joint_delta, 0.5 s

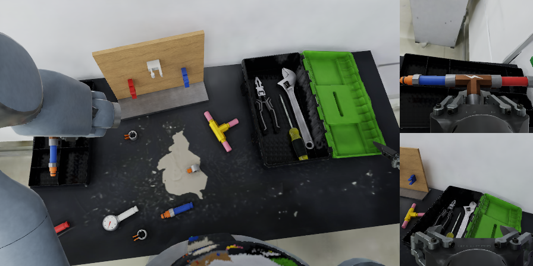R joints -127 52 107 122 49 -34 -52, 298 -455 279, 76 31 -58, 37 -93 -1, 103. L joints 112 85 -32 -108 100 -37 -3, 474 375 115, 27 55 -79, 96 -9 27, 25. Camera 111 15 940, 34 -4 -94, -12 -99 0

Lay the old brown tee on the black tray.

L603540548650612512316475
